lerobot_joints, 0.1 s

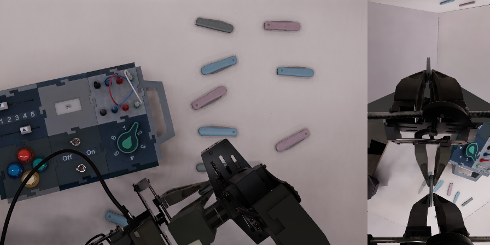R joints 32 -12 30 -2 69 -86, 250 -139 229, 5 3 -100, 86 50 6, 6. L joints -60 23 52 1 -75 0, 238 -114 199, 50 -87 0, 87 50 -1, 8. Camera 301 -4 844, 8 -11 -99, -4 -99 11
{"right_j1.pos": 32.3, "right_j2.pos": -11.9, "right_j3.pos": 29.7, "right_j4.pos": -1.9, "right_j5.pos": 69.3, "right_j6.pos": -86.3, "right_grip.pos": 9, "left_j1.pos": -59.7, "left_j2.pos": 22.8, "left_j3.pos": 51.8, "left_j4.pos": 0.7, "left_j5.pos": -75.4, "left_j6.pos": 0.0, "left_grip.pos": 12}

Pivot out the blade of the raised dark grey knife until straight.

{"right_j1.pos": 32.6, "right_j2.pos": -9.1, "right_j3.pos": 28.7, "right_j4.pos": -2.0, "right_j5.pos": 69.4, "right_j6.pos": -86.0, "right_grip.pos": 8, "left_j1.pos": -59.7, "left_j2.pos": 22.8, "left_j3.pos": 51.8, "left_j4.pos": 0.7, "left_j5.pos": -75.4, "left_j6.pos": 0.0, "left_grip.pos": 0}
